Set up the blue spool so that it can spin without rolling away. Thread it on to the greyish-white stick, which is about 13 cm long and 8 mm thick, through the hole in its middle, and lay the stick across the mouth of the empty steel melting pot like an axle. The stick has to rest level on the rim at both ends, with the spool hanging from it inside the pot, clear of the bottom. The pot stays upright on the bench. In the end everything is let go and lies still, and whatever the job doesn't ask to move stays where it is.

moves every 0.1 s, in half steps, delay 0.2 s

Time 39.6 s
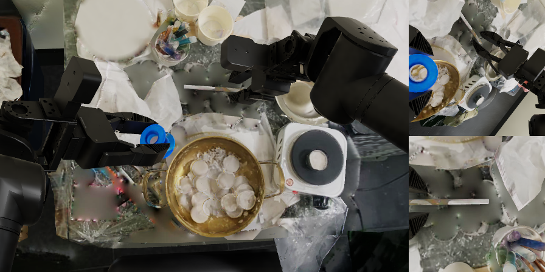C575 R551721321470595501502499600027e608614262 L513690290586550510538450422047e459622205

R500500500500500500492e504494508
R508502500
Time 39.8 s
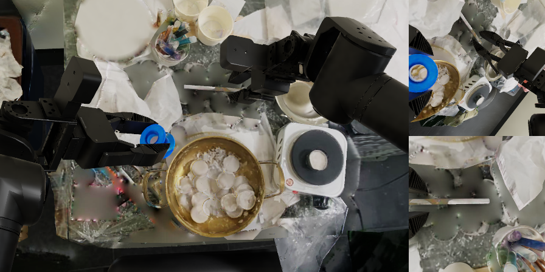C575 R550721321470595501502499600020e608614262 L513690290586550510538450422047e459622205

R506502500
R504502500
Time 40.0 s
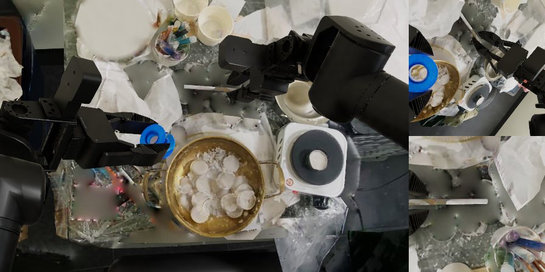C575 R550720321470595501502499600018e608613263 L513690290586550510538450422047e459622205

hold
R504502500500500500482
R504502500500500500482
